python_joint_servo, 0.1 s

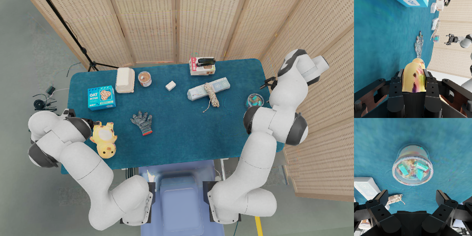R joints -10 49 -37 -76 45 84 -24, 564 -526 146, -13 55 -83, -96 -29 -4, 85. L joints 37 53 19 -90 -49 72 21, 413 509 68, 4 -95 -32, 13 -31 94, 32. Camera 75 20 1170, 32 -1 -95, -2 -100 0
right.servo_j([-0.173, 0.861, -0.639, -1.318, 0.782, 1.475, -0.427])
right.gripper.move(0.085)
left.servo_j([0.649, 0.932, 0.324, -1.569, -0.859, 1.259, 0.363])
left.gripper.move(0.032)

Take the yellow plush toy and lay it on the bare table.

right.servo_j([-0.222, 0.916, -0.631, -1.218, 0.785, 1.432, -0.386])
left.servo_j([0.650, 0.941, 0.321, -1.556, -0.858, 1.263, 0.363])
left.gripper.move(0.000)
